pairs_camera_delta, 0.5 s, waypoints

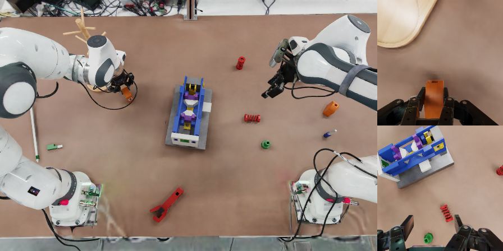R 305 -140 865, -34 33 88, 47 -75 47, 70. L -316 -177 1120, 1 35 94, 85 -49 18, 32. Camera 1039, 0 -34 -94

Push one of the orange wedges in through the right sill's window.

R: position x=-53 y=-18 z=-20 rotation rx=-6.8 ry=-0.3 rz=+9.6 grip=+15 | L: position x=+13 y=-19 z=-62 rotation rx=-0.1 ry=+2.0 rz=-0.5 grip=-32
